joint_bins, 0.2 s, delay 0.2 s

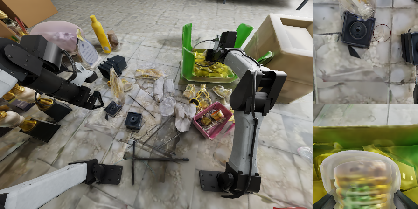R joints -3 148 133 -20 1 0, 694 -313 104, 81 -6 -58, -8 -100 0, 50. L joints 9 76 77 -78 6 23, 256 291 198, 24 -7 -97, -26 -97 1, 97. Camera 53 4 541, 50 5 -87, 5 -100 -2

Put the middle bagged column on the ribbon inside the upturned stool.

128 128 128 128 128 128 198 128 128 128 128 128 128 255
